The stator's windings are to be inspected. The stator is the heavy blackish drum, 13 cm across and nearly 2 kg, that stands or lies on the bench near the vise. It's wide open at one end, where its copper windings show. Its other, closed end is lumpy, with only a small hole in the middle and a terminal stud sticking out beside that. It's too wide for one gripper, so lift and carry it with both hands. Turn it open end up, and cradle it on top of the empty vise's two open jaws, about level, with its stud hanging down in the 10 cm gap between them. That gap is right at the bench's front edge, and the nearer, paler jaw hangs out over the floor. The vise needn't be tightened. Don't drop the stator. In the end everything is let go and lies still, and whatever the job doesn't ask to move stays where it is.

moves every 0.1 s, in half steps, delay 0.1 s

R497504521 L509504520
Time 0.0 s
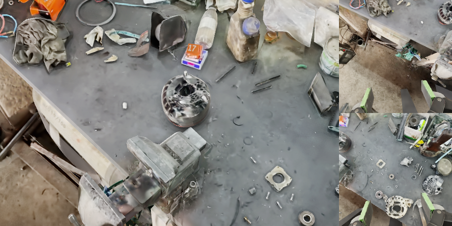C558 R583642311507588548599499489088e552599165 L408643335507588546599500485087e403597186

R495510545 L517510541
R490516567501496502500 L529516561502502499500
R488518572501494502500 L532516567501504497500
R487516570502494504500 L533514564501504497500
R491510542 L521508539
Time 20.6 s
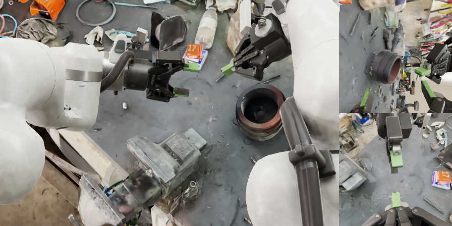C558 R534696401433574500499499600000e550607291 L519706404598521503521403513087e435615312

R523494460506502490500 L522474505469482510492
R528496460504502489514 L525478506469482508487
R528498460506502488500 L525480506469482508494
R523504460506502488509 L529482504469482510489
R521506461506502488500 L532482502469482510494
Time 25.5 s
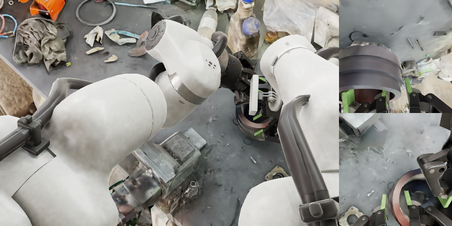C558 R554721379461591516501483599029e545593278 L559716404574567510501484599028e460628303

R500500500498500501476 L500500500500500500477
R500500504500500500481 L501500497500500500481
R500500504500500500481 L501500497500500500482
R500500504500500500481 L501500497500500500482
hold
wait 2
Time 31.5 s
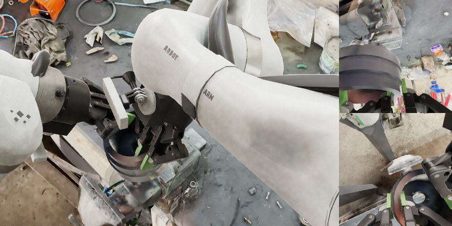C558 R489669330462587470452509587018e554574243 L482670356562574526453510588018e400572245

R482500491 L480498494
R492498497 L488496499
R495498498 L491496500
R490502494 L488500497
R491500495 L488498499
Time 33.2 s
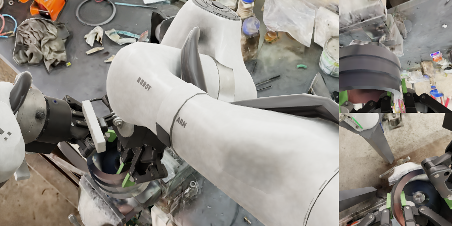C558 R482674325461587470453509588018e552574242 L475676351563573526452509587018e396573242

R503494501 L500494504
R503494501 L500494504
R503498501 L500498504
R503502501 L500502504
R503508501 L500508504
R502510504 L498510505
R502512504 L498512505
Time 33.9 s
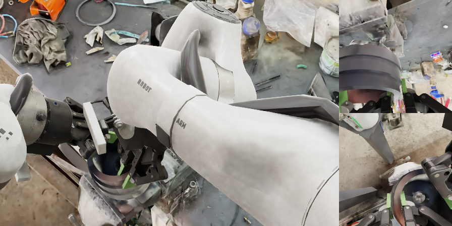C558 R482676325461587470453509588018e552574242 L475678351563573526453510588018e396573243

R502512504 L498512505
R502512504 L500510504
R504510503 L501510506
R504508503 L501506506
R502506504 L501506506
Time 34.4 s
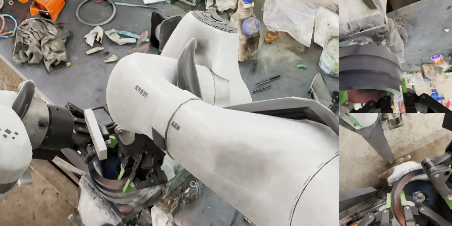C558 R482680325461587470453509588018e551574243 L475682351563573526452510587018e398572246

R502506504 L498506505
R501508502 L498508505
R501506502 L497508504
R500506500 L497508504
R500506500 L497508504
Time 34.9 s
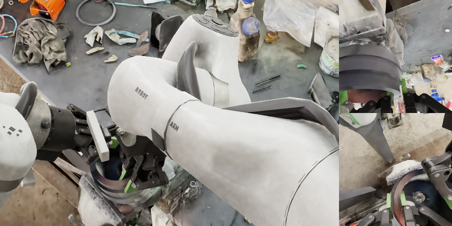C558 R482682326461587471453509588018e550574244 L475684351563573526453509588018e399572247

R500508500 L496508502
R500506500 L496508502
R499506498 L496508502
R499508498 L496510502
R499508498 L496510500
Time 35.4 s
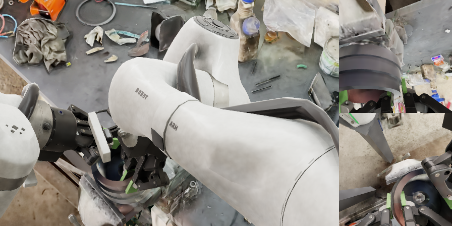C558 R483683326461587471453508588018e550574245 L476685352563573526453509588018e400572249

R497506499 L496508500
R496502497 L494506501
R496502497 L493504499
R496502497 L493504499
R496502497 L493504499
R496502497 L493504499
R496502497 L493504499
R496502497 L493504499
R497502499 L496506500
R500504500 L497508504
R500506500 L500510504
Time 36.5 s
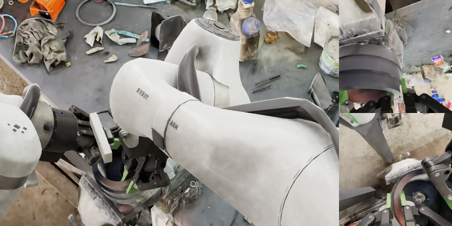C558 R483684326461587471453508588018e550575245 L476686352563573527453509588018e401572249

R500504500 L500510504
R501506502 L500512504
R503506501 L501512506
R503506501 L503512505
R503506501 L503512505
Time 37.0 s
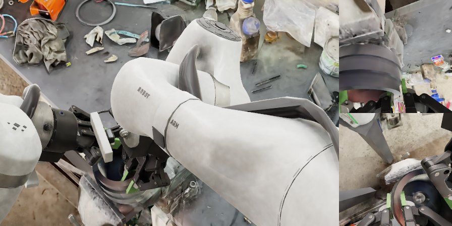C558 R483684326460587471453508588018e550575245 L476686352564572527453510587018e401572250

R503506501 L503512505
R503506501 L503512505
R503506501 L501512506
R503506501 L503512505
R503506501 L503512505
R503506501 L501512506
R501504502 L500510504
R498504501 L499506503
R496504502 L498502501500500500490
R496502502500502500490 L497500499
R496502502500502500514 L497500499499500498514
R496502500
R496502502
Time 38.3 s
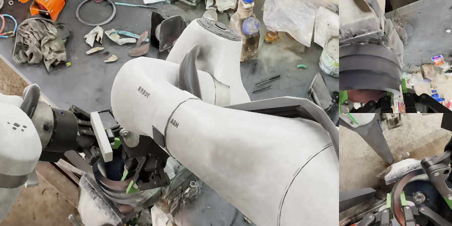C558 R483684326460587471454508588021e550575245 L476686352564572526453510588022e401572250

R499502498499500498495 L495500504501500502494
R504502498499500498488 L495504504501498502488
R504500498499500498490 L496502506501498502492
L496502506
L498502505
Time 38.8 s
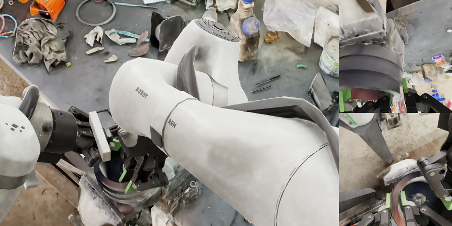C558 R482685327460587471454509588020e549575245 L476686352564572526453510588022e400572249

L497500504
L497500504
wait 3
R499500498500500500507 L498500501500500500506
R499500498500500500507 L500500500500500500506
hold
hold
L506492504
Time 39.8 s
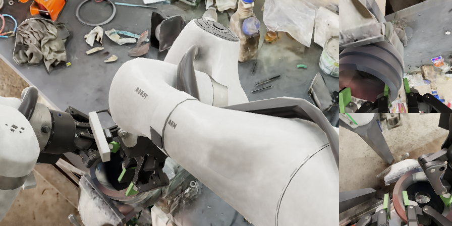C558 R482684326460587471454509588027e549575245 L475687352564573526453510588027e401572249

L506492504
L506492504
L506492504
L506492504
L506492504
R500500500500500500508 L506492504499500498508
R500500500500500500508 L506492504499500498508
R500500500500500500506 L508494503501500497505
L506496499
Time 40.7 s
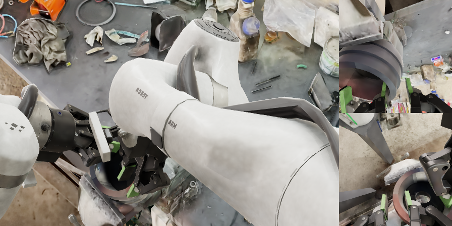C558 R482685326460587471454509588035e549575245 L475686352564572526453510588035e401572249

L506496499
L506496499
L506496499
L506496499
L506496499
L506496499
R500500500500500500507 L506496499500500500508
R500500500500500500507 L506496499500500500508
R500500500500500500505 L506498499500500500505
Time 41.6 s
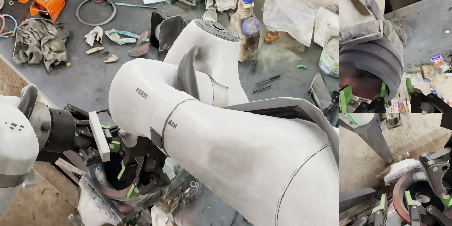C558 R482685326460587471454509588039e550575245 L475686352564572527453509588040e401572249

L501502497
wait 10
R498506501508500498500 L499500498505500497500
R496512500515500495500 L496500497514502496500
R494520496523500492500 L494500496523502493500
R494522496523500489500 L492500497525500492500
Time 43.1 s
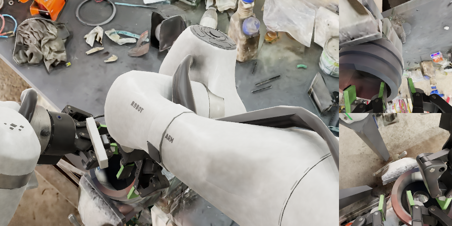C558 R482686327462590477454503589041e550574243 L475686352565569531454504588042e400572249

R496516497518502491500 L495500498519500493500
R496512497514502493500 L497500499515502495500
R498512501515500495500 L496496502515502495500
R496516500517500494500 L495498498517500494500
R496510497511502495500 L497498499511500495500
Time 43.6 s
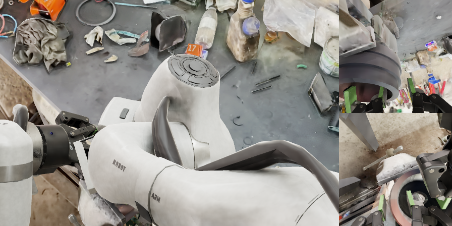C558 R481690326469595493454491588041e553573239 L474686351569560541454492588042e399572249

R497506499509502496500 L497498499509500496500
R498506501509500496500 L498498501512502497500
R499508498507500497460 L498498501510500498460
R499504498502500499460 L498498501504500498460
R501498502500500500461 L501496502500500500462
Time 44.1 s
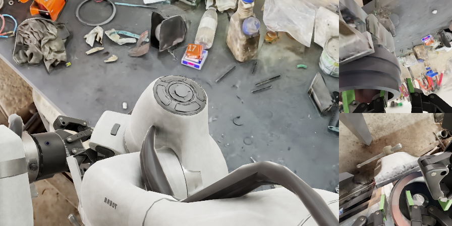C558 R480692326472596501454486588034e553573237 L473686351570555546454486588034e398572248

R500500500500500500471 L499496503500500500471
R498500505501502502480 L499496503500500500480
R497500504501500502481 L499496503500500500481
R497500504500500500481 L499496503499500498481
R497500504 L499496503
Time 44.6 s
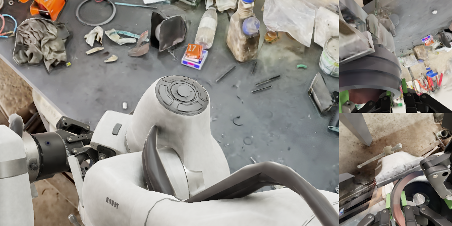C558 R480692326472596501455486588019e553573237 L473686351570555546454486588019e398572248

R497500504
hold
L502496499
L502496499
L502496499
L502496499
hold
L502496499
L502496499
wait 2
R499492503 L503490501
R499486503501500502490 L504482503504502498490
R499474503501498502490 L504474503501500497490
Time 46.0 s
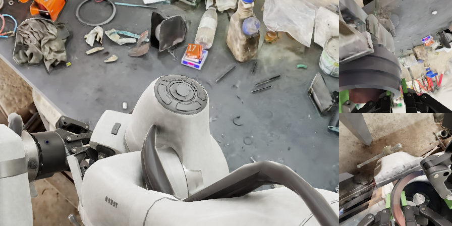C558 R480692326472596501454486588019e553573237 L473686351570555545454486588019e398572248

R501466502499496503490 L505466502501498497490
R507464501492490502490 L504472500495492498490
R509468500487486502490 L504480500488488499490
R512472501483484501490 L504486500487484500490
R511474504484482503490 L501486502486484502490
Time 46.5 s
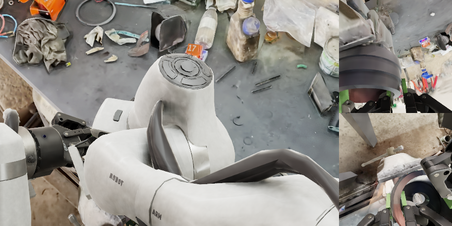C558 R481686326471595493448490585019e554573237 L472682351567558547448492585019e395573245

R511474504482482504490 L502486499486482504490
R511476504485482505490 L502486499486482504490
R511478504485482505490 L502486499488482503490
R511478504485482505490 L504488498487484502490
R511478504485482505490 L504486498488484503490
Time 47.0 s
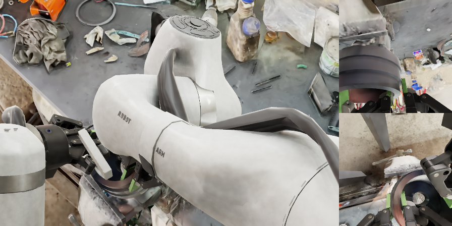C558 R484683327471593476435499576019e550574243 L471681351556567549434500575019e395573245

R511478504486482507490 L504486500490484502490
R507482501491488504490 L504486500495490503490
R504484500491488504490 L504488498494490501490
R504482500489486505490 L501486497492488502490
R506480499487488506490 L505486497493488503490
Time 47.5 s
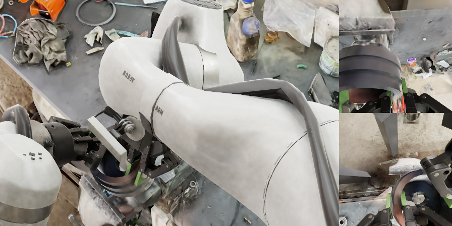C558 R486680329472589464425503566019e547576249 L470680350548572550425505566019e394573246

R504482500491492504490 L504484500493492503490e548496433
R502486499 L507490501
R500490496 L507490501
R500490496 L508488503
R500490496 L510490502
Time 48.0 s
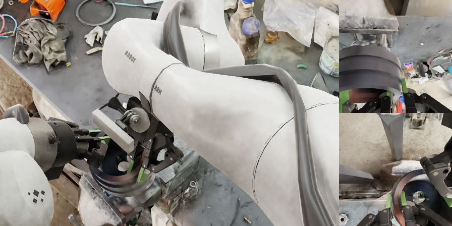C558 R487679329472587458422505562018e545578252 L470680349543576549421505561019e399572238

R500490496 L510490502
R500492496 L507490501
R496494497 L505494502
R496496495 L503496501
R496498495
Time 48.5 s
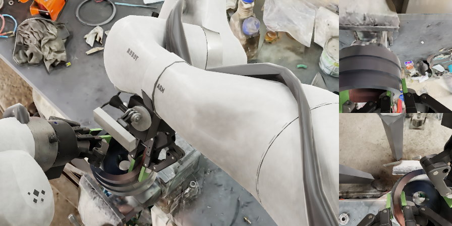C558 R487678329472587458422505562018e545577252 L470679350544575549421506562019e399572238

R496498495
R495502494 L502502499
R492504493 L501504497
R491508491 L498508496
R492508493 L498508496
R492510493 L501508497
R496510495 L503510501
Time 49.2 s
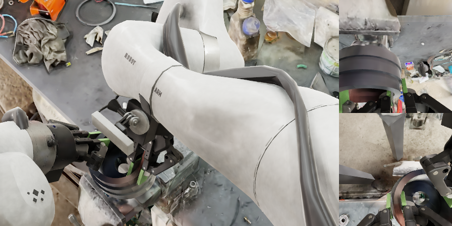C558 R487679328472586458422506562018e545577252 L470680348544575549422506562019e398573239

R496510497 L504510503
R495510498 L504508503
R495508498 L504508503
R495508498 L504508503
R497508499 L504508505
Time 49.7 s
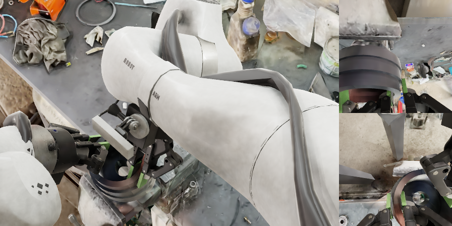C558 R487682328473586458422506562018e544578252 L470683348544575549422506562019e397572243

R498508501 L505508506e519498513
R498508501 L505506506e524496509
R498506501 L505506506
R498506501 L504506505
R497506499 L504506505
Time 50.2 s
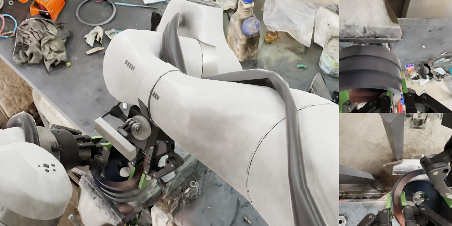C558 R487684328473587458422505562018e544578253 L470684349544575549421506562019e399572246

R498506501 L505506506
R497506499 L504504505
R497502499 L504502503
R496500497 L504500503
R496500497 L504500503
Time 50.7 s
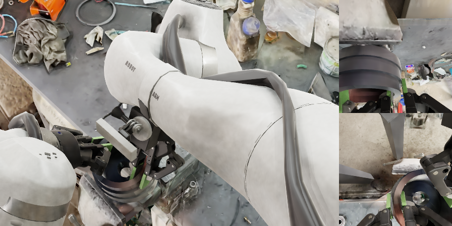C558 R488685329472586458422505562018e544578253 L470686349544575549421506562019e401572247

R496500497 L504500503
R496500497 L504500503
R496500497 L504500503
R496500497 L504500503
R496500497
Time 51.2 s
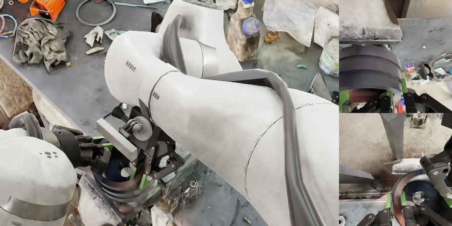C558 R488685329472586458422505562018e544578254 L471686349544575549421506562019e402572247

R496498497498498505490 L501498502499498503490
R496498497496496506490 L500498500498498505490
R496498497494496507490 L499498498496498506490
R493496494494498507490 L498498496494500507490
R493498494496498506490 L499500498495500504490e521498461
R496500495 L501502497495498504490
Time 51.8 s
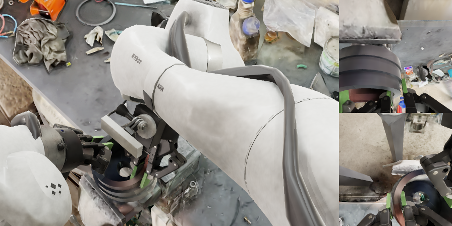C558 R488685329469584456421503561018e543579255 L470685349540578548421504561019e402572245

R496502495 L501506497
R496504495 L501508497
R496504495 L501506497
R494504496 L501506497
R494502496 L499506498
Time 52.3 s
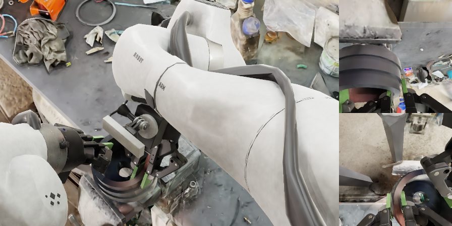C558 R488685329469584455421503561018e543579255 L470685349539579548420503560019e404572242

R494502496 L499506498
R494502496 L499506498
R494502496 L499506498
R494502496 L499506498
R494502496 L499506498
R494504496 L499508498
R496506495 L499510498
R496506495 L499512498
R496508495 L499514498
R496508495 L499514498
R496506497 L499514498
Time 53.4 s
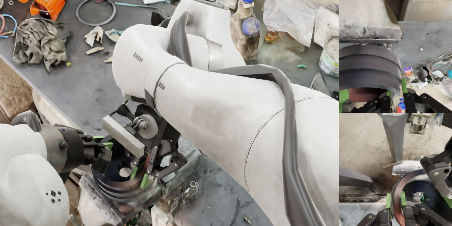C558 R488685329469584455421503561018e543579255 L470685349539578548420503560019e404572242

R496506497 L499512498
R497506499 L501512497
R497506499 L501512497
R497504499 L501512497
R497506499 L501512497
R497506499 L501512497
R497504499 L500512496
R499506498 L498512496
R499506498498500501523 L498512496498500501524
R499506498498500501523 L498512496498500501524
R500504500498500501523 L500512496498500501524
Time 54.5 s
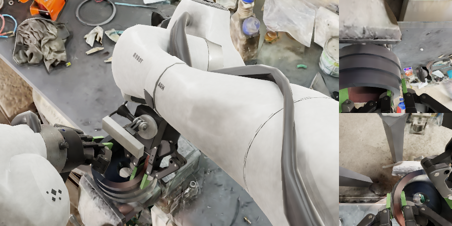C558 R487685328468583455420503560022e543579255 L471686349540578548420504560023e404572243

R507508506501502497515 L488512499499500503515
R508506503502500499507 L490506498501500502506
R502504499 L496502497
hold
hold
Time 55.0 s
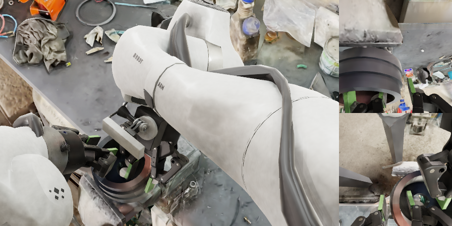C558 R487686329468583455420502560042e543579256 L470687349539579548420503560042e404572244

hold
hold
hold
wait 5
R500488500 L497488499
R499476498 L497478499
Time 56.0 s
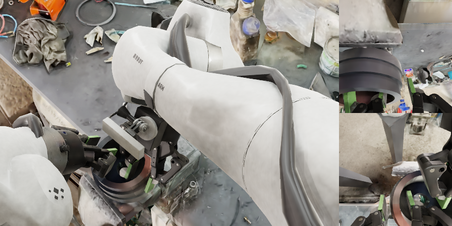C558 R487686329468584455420502560042e543579255 L470687349539578548420503560042e404572243

R498458496 L494462496
R498448496 L491452495
R505434496 L484436499
R512426492 L476430500
R532424487497500499510 L461430507496500502510
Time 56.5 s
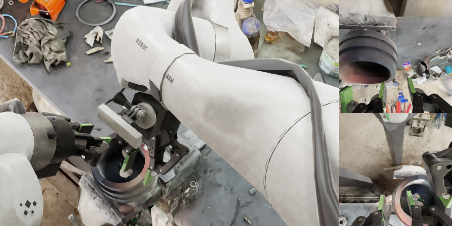C558 R487673328468584455420502560042e547577251 L468673349540578548420503560042e403574226

R545430483497500499510 L451434512496500502510
R562442482498500501529 L436446524498500501528
R570450480500500500521 L431454526498500501520
R562470482500500500533 L442474523498500501531e513504490
R541484487500500500524 L459482517498500501522e515502495
